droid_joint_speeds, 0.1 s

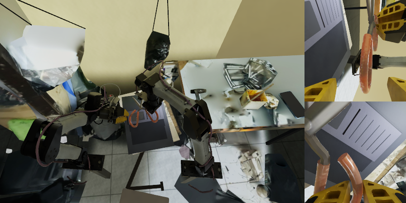R joints 45 116 105 -81 1 -7, 267 -43 124, -2 -4 -100, 79 -61 1, 13. L joints -13 78 28 3 67 -43, 219 103 118, 5 -96 -29, -1 -29 96, 58. Camera -159 -50 947, 50 2 -86, 6 -100 1

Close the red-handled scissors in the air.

[0.00, -0.01, -0.02, 0.01, 0.00, 0.00, 1.00, -0.09, 0.05, -0.04, 0.24, -0.13, -0.18, 0.39]
